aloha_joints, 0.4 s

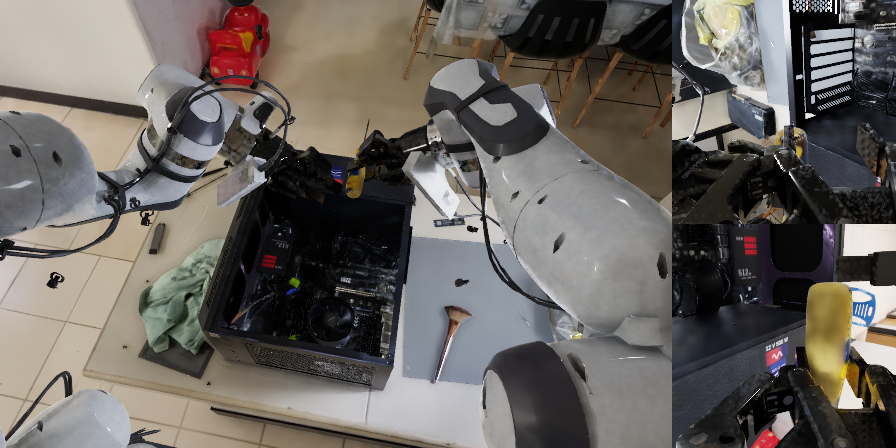R joints 25 13 -13 -111 63 118 -24, 584 -6 295, 0 78 -62, 0 62 78, 32. L joints 54 4 -66 -125 -58 122 23, 520 42 298, -1 -77 -63, 4 63 -77, 50. Camera 56 -62 966, 51 10 -85, 19 -98 0
[0.945, 0.077, -1.149, -2.182, -1.012, 2.130, 0.407, 0.57, 0.441, 0.228, -0.230, -1.940, 1.107, 2.064, -0.426, 0.36]

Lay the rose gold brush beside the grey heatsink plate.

[0.896, 0.010, -1.194, -2.199, -0.999, 2.196, 0.342, 0.58, 0.422, 0.195, -0.271, -1.934, 0.940, 2.046, -0.359, 0.00]
